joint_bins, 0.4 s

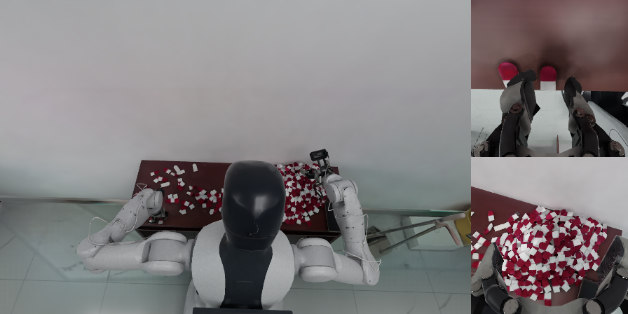R joints -85 -37 109 -126 -30 3 67, 457 -337 315, 79 23 -57, 30 -95 3, 120. L joints 81 -20 -60 -104 16 23 -65, 276 411 22, -1 0 -100, 4 -100 0, 33. Camera -186 40 1403, 53 -1 -85, 3 -100 3

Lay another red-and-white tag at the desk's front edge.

128 128 128 128 128 128 128 255 77 71 154 133 164 214 91 70
